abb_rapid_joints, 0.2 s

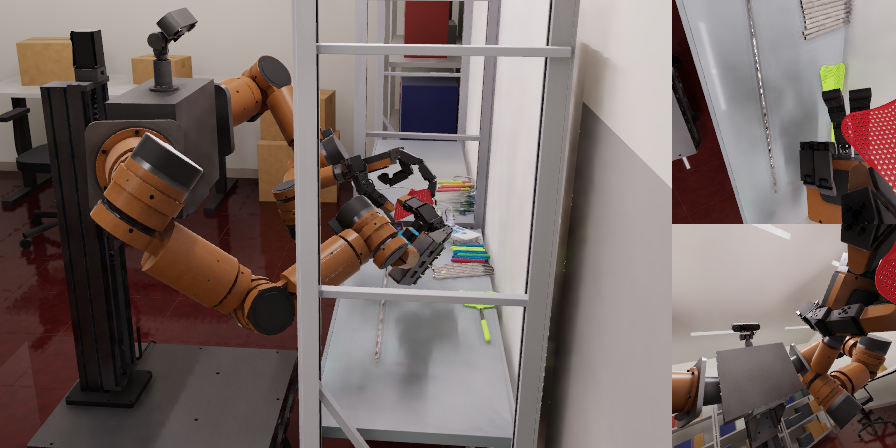R joints 144 -94 79 64 51 -59 -96, 491 -51 248, -55 59 59, 18 -61 77, 116, tips -96 -58 161, -152 -179 143, -128 -201 140, -37 -90 44, -19 -109 35. L joints -134 -106 -28 59 -103 85 -110, 496 -5 264, 40 -48 -78, 83 55 10, 86, tips -92 64 157, -134 161 149, -103 174 151, -37 90 43, -18 109 35. Camera 508 -1777 851, -9 93 -34, 100 10 0
T_ROB_R: MoveAbsJ [144.2,-93.7,78.8,64.2,51.1,-58.8,-95.7], vmax, fine, tool0;
T_ROB_R: g_MoveTo 115.6;
T_ROB_R: Set_thumb [-96.0,-57.6,161.3];
T_ROB_R: Set_index [-151.6,-178.7,143.2];
T_ROB_R: Set_middle [-128.3,-201.3,140.3];
T_ROB_R: Set_ring [-36.6,-89.9,43.6];
T_ROB_R: Set_little [-18.8,-109.1,35.3];
T_ROB_L: MoveAbsJ [-134.0,-105.8,-28.2,59.0,-102.9,85.4,-109.6], vmax, fine, tool0;
T_ROB_L: g_MoveTo 85.6;
T_ROB_L: Set_thumb [-91.6,63.7,156.8];
T_ROB_L: Set_index [-133.6,160.6,148.8];
T_ROB_L: Set_middle [-102.9,174.2,150.9];
T_ROB_L: Set_ring [-36.6,90.3,43.0];
T_ROB_L: Set_little [-18.4,109.2,34.6];

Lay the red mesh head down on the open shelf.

T_ROB_R: MoveAbsJ [143.8,-94.5,77.9,66.3,49.5,-59.0,-93.6], vmax, fine, tool0;
T_ROB_R: g_MoveTo 114.6;
T_ROB_R: Set_thumb [-95.5,-58.3,160.8];
T_ROB_R: Set_index [-151.6,-178.8,143.2];
T_ROB_R: Set_middle [-128.3,-201.4,140.3];
T_ROB_R: Set_ring [-37.1,-90.3,42.8];
T_ROB_R: Set_little [-19.0,-109.3,35.0];
T_ROB_L: g_MoveTo 84.6;
T_ROB_L: Set_thumb [-91.1,63.8,156.7];
T_ROB_L: Set_index [-133.4,160.3,148.7];
T_ROB_L: Set_middle [-103.0,174.4,150.8];
T_ROB_L: Set_ring [-36.6,90.3,43.1];
T_ROB_L: Set_little [-18.3,109.1,34.9];
